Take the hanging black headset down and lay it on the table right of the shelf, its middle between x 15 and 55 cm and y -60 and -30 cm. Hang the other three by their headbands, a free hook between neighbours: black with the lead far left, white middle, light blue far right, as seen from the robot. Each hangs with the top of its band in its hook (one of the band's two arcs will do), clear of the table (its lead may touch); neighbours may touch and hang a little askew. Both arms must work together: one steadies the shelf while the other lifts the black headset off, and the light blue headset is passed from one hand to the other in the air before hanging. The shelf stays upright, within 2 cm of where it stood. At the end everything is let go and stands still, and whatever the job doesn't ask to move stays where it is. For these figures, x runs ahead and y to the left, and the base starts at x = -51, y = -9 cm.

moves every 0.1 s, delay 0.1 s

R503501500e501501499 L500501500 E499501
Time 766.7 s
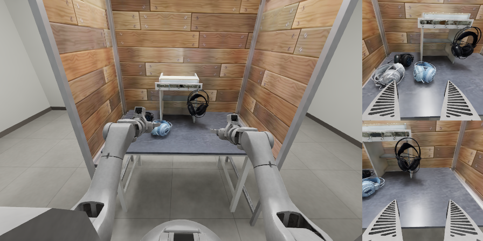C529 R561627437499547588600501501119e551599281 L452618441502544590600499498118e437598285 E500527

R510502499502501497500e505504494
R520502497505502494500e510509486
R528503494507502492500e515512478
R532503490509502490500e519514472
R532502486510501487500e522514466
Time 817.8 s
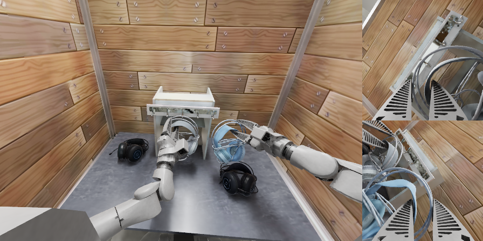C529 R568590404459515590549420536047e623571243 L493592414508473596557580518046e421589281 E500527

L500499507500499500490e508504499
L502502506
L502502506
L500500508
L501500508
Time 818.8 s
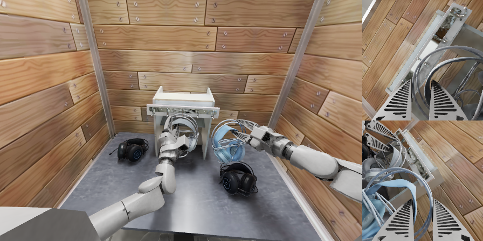C529 R568590404459515590549420536047e623571243 L493593420507473596557580519046e425589284 E500527

L500505502e505504497
L501508499
L501508499
L501506500
L501505500
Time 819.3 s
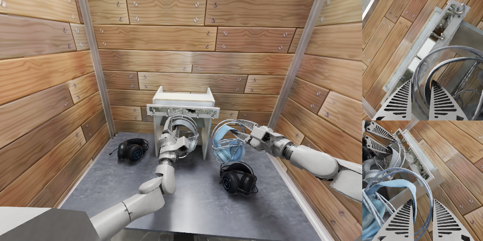C529 R568590404459515590549420536047e623571243 L493595421507473596557580519046e427590284 E500527

L501504499
L501504500
L500500500
hold
hold
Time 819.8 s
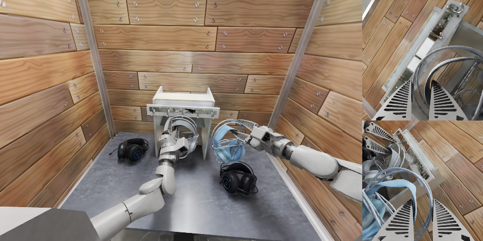C529 R568590404459515590549420536047e623571243 L493596421507472596557580519046e427590284 E500527

hold
hold
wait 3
L500501500500500500524
L500501500500500500524
L500500500500500500523
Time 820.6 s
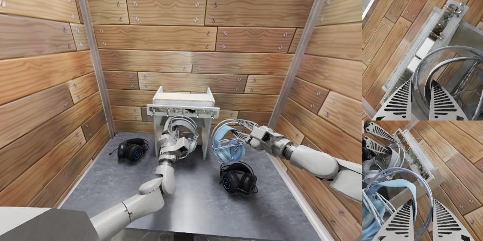C529 R568590404459515590549420536047e623571243 L493596421507473596557580519055e427590283 E500527

L500501500500500500505
L499503492
L499505484
L499509473
L498511466
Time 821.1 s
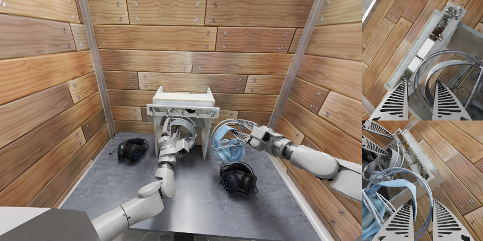C529 R568590404459515590549420536047e623571243 L493597417507472596558579519068e425591280 E500527

L498509475
L491512478496501499505e490506473
L484515476492501497505e481503466
L489516479492501497500
L482517488489502497500
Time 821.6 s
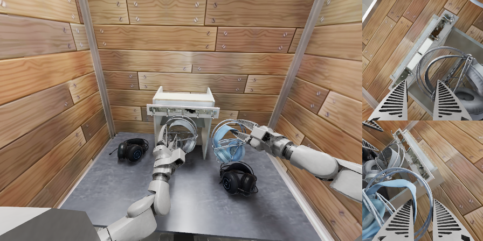C529 R568590404459515590549420536047e623571243 L489602404507478597560579513071e419593269 E500527

L473518495485503495500
L469518499482503495500
L470518503482502495500
L470515507482502495500
L470515509482502495500
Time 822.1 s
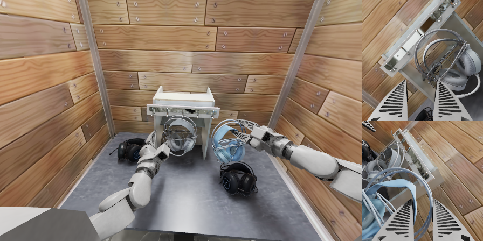C529 R568590404459515590549420536047e623571243 L476610404511506599567573488072e406587262 E500527

L470513511482501496500
L470513512482501496500
L469509514483501495500
L469508514482500495500
R494501502 L468508514482500496500
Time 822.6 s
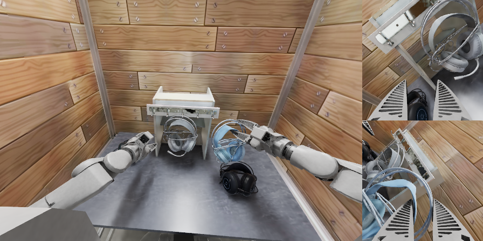C529 R568590404459515590549420536047e622571243 L460619410516541590574556462072e397577266 E500527

R488502504 L467506515483499496500
R483502507 L466506515483498495500
R481500509500501500490 L467505515483498495500e492471532
R479499510 L466503515483497495500e493468534
R479498510499501500490 L466503514483496495500
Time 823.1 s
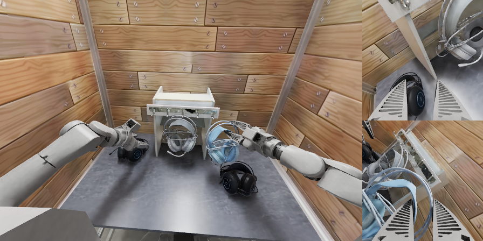C529 R559593406459517590548421537047e620574247 L446626415520566572578533447072e394566280 E500527

R482497509 L468503514484495495500
R485498508 L471504513484494495500
R492500505 L482498511491496497500
R498498502 L487497511493495498500
L490507507490495498500
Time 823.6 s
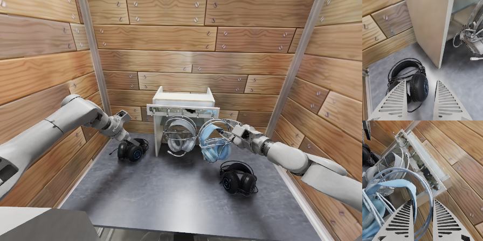C529 R553593409459517590549421537047e617578251 L435630419520581555584515447072e396554295 E500527

L488505508490494498500
L492497509496496499500
L495499507497497500500
L496506504495496500500e507485515
L496504504495496500500e508484516
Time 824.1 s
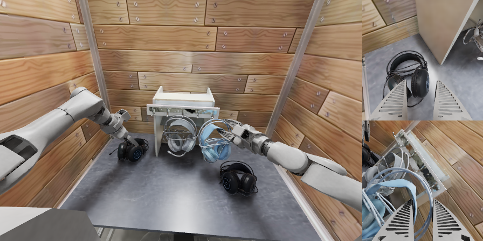C529 R553593409459517590549421537047e617578251 L432634420518586547587508451072e400549303 E500527

L493498507497496500500
L496501505497497500500
L497504503496497500500
L497503503496497500500
L498500503
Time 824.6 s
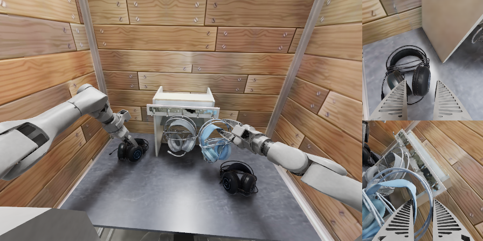C529 R553593409459517590549421537047e617578251 L430636422516590542590505456072e404544309 E500527

L499498503
L499500501
hold
hold
R500500503
R500500506
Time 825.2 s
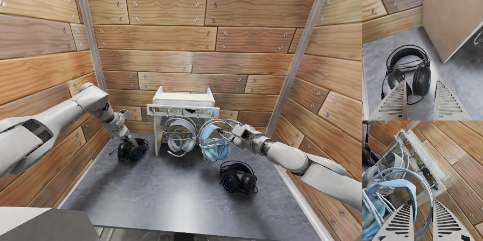C529 R553593409459517590549421537047e617578251 L430636422515590541590504457072e406543311 E500527

R500500507
R501499508
R500499505
R499498505
R498498506500500499490
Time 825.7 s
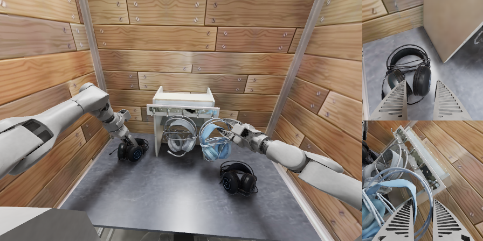C529 R554594412460518590549421537047e617578253 L430636422515590541590504457072e406543311 E500527

R498498507
R499498507
R500499507
R500499507
R499498507
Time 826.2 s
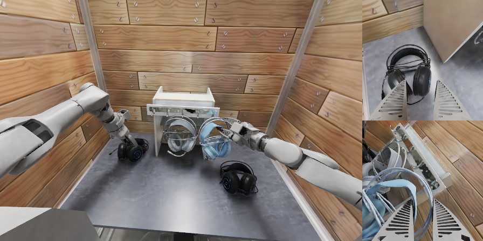C529 R554594415460518590548421537047e615579256 L430636422515590541590504457072e406543311 E500527

R498498505
R498498505
R498499506
R498498507
R498497505
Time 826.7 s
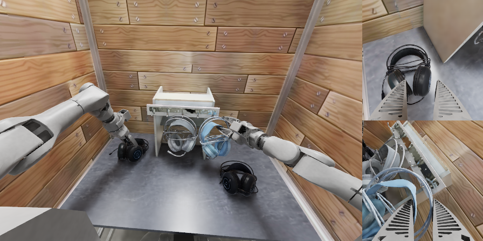C529 R555594418461518590548421537047e614580258 L430636422515590541590504457072e406543311 E500527

R497498505
R497499506
R498499506
R498498504
R497501502
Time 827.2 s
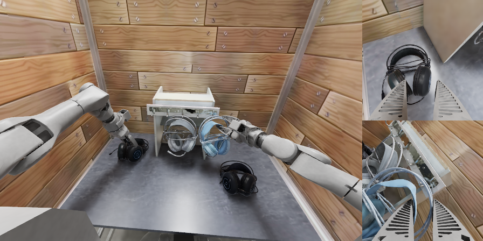C529 R555594420461518590548421537047e613581260 L430636422515590541590504457072e406543311 E500527

R497503501
R497503501
R498503501
R498503500
R498503500
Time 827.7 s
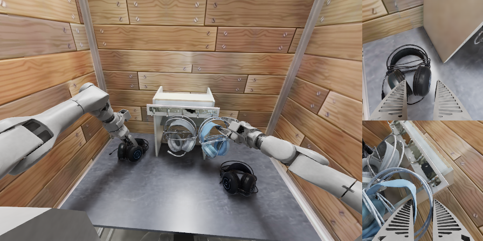C529 R555596421460518590548420537047e613581260 L430636422515590541590504457072e406543311 E500527

R498504500
R498505500
R500500500
hold
R499501501
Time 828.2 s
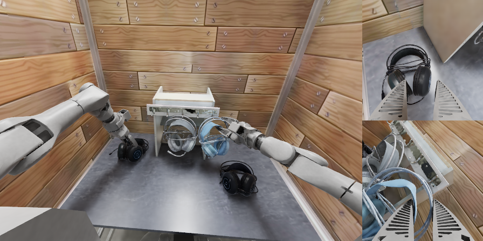C529 R555596421460517590548420537047e612582260 L430636422515590541590504457072e406543311 E500527

hold
hold
hold
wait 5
R500500500501500500524 L503506505501502500500
R500500500501500500524 L505514510501504500500
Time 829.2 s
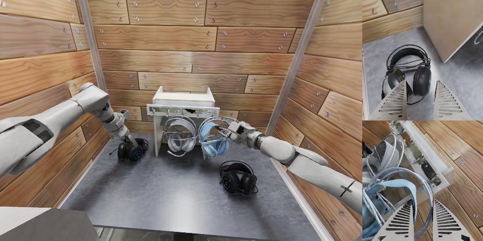C529 R554596421460518590548421537047e612582260 L430637423516590541590504456072e407543312 E500527

R500500500500500500522 L506517510501504500500
L506514510501503500500
R503498492 L505513507
R507498486 L504512506
R512498476 L503512506
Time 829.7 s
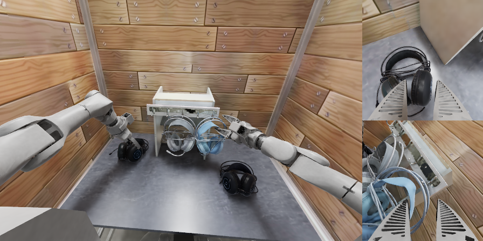C529 R555595420460517590548420537068e614580259 L432644427517589541588505453072e411543315 E500527

R514498469 L503513505
R515502465 L504512505
R515506465 L504511505
R509508475 L503508503
R508510479 L502503501500501500460
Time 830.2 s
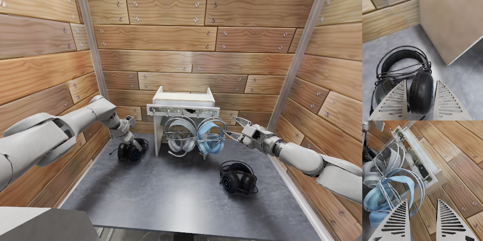C529 R563592406461517590548420536068e621573246 L434649430517589541588505453072e417542318 E500527

R511503481 L500501500500501500460
R510505481 L500501499500500500460
R508507484 L499501499500500501460
R506505487e498501486 L499501499500500501460
R504503492e497504490
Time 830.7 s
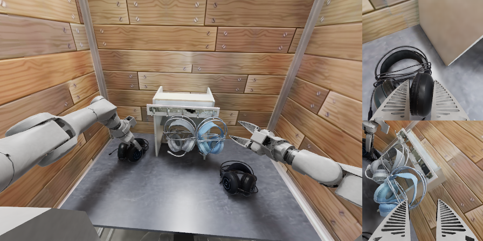C529 R568593399460517590548420536068e624568238 L434650430517589541587505452057e417543319 E500527

R502504493
R503501494
R503501493
R503502493
R502502493
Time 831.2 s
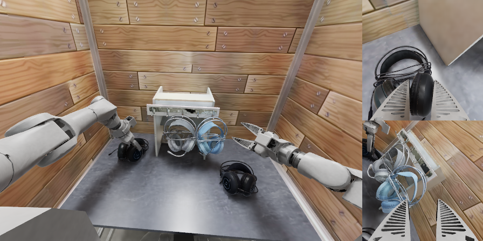C529 R571593396461517590548420536068e623569235 L434650430517589542587506452057e417543318 E500527

R502502494
R501501496
hold
hold
hold
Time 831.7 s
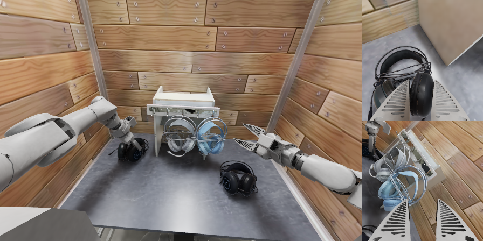C529 R572593394460518590548421537068e623568233 L434650430517589542587506452057e416543318 E500527

L500492500
L500483500
L501476498506502499490
L502473495511504498490
L496488482515505500490
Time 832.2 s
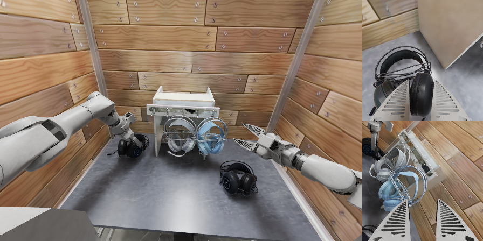C529 R571593394460518590548421537068e623568233 L435640430520585548587508451057e408546309 E500527

L496498477517506500490
L498507471517506500490
L500510470518505500490
L503510468518504500490
L505511464518504499490
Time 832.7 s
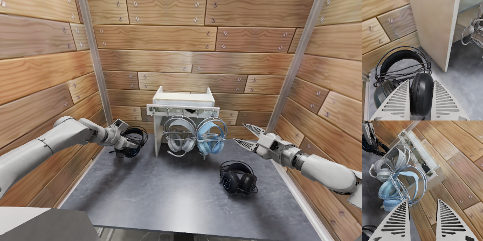C529 R571593394460518590548421537068e623568233 L433637422524567571584523450057e391558283 E500527

L507509462518503499490
L509509461518502498490
L512506459518502498490
L513502459518502497490e500509463
L511501472511502497490e500504479
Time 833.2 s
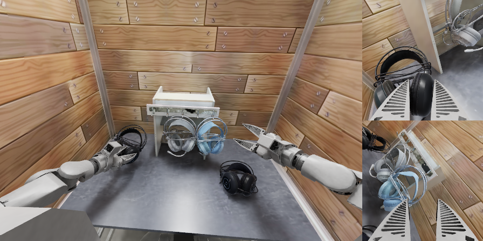C529 R571593394460518590548421537068e623568233 L435637405527539588583537458057e387565258 E500527

L510499474509502498490
L513492472514503499490
L514494472513503498490
L516493472511503497490
L519487472513503497490
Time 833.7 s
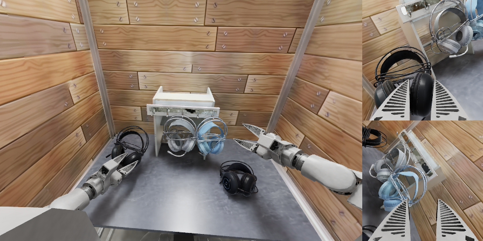C529 R571593394460518590548421537068e623568233 L440636391532519593582543463057e388569249 E500527

L520488472513503497490
L524484476515504498490
L529477480518506498490
L531472493518506498490
L529471506518506499490
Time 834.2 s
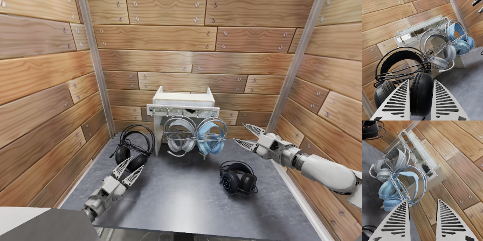C529 R571593394460518590548421537068e623568233 L452629379539495592581550468057e395578245 E500527

L520478511512504500490
L510484511507502499490
L506490507504501500490
L507492505503502500490
L507493505503502500490
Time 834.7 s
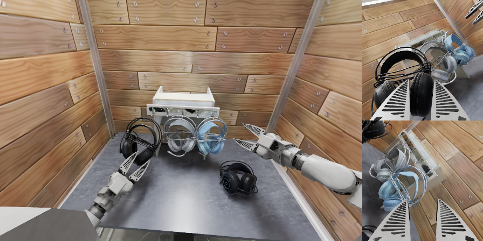C529 R571593394460518590548421537068e623568233 L459623382544482588579554472057e400584252 E500527

L508493504503502500490
L506494502
L503495501
L503496500
L503496500
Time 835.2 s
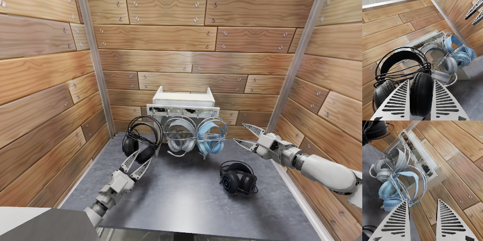C529 R571593394460518590548421537068e623568233 L460622383545480587579555472057e401584255 E500527

L503496499
L503496499
L503497500
L502498500
L502499500
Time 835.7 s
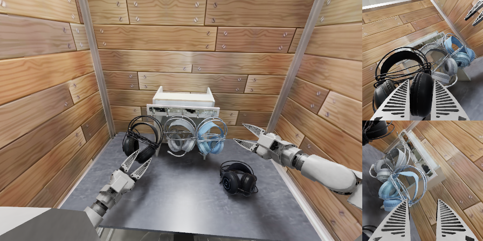C529 R571593394460518590548421537068e623568233 L461621383545479587579555472057e402584255 E500527

hold
hold
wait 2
L500500503
L500500505501500500490
L499500507
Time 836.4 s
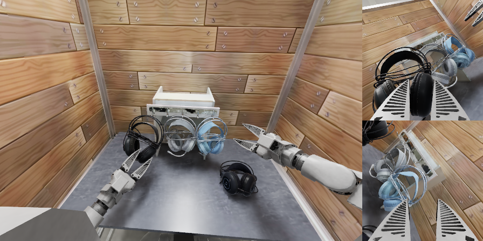C529 R571593394460518590548421537068e623568233 L461621384545479587578555472057e402585256 E500527

L499499508501500500490
L499499506
L499499505
L500500506501501500490
L500500507
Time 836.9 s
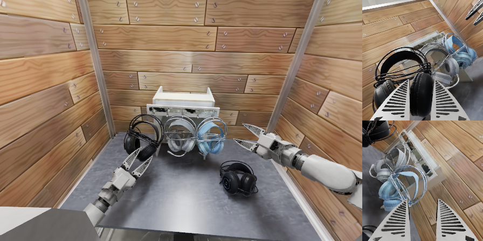C529 R571593394460518590548421537068e623568233 L461621386546478586578556473057e403585259 E500527

L499498507
L499499507
L499500507
L499499508
L499498506
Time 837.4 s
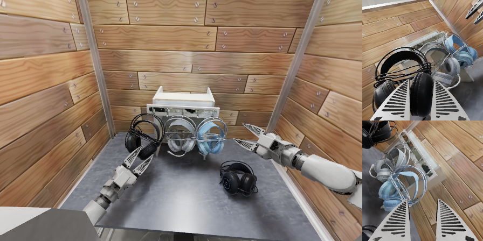C529 R571593394460518590548421537069e623568233 L461621389547478586578556472057e405586263 E500527

L498499506
L498500507
L498499508
L498498506
L499500505
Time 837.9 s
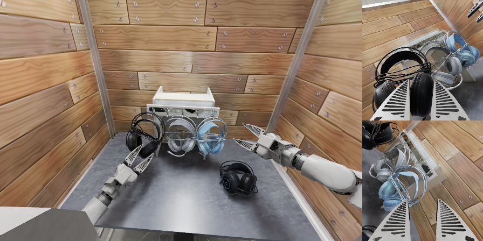C529 R571593394460518590548421537069e623568233 L462621392547478586578556472057e406586265 E500527

L499501506
L499501506
L499503504
L499506502
L499504501
